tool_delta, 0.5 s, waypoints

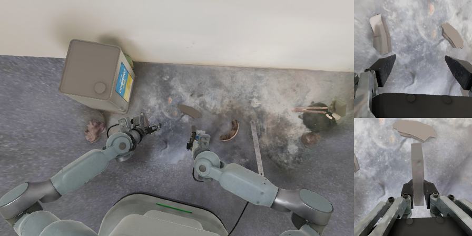R 73 1152 57, -12 93 35, 99 14 -4, 17. L -120 1140 120, 34 88 33, 90 -40 15, 82. Camera 1268, 0 99 14, 100 0 0

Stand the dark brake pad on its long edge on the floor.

R464514527480501512483 L501453510531506510501
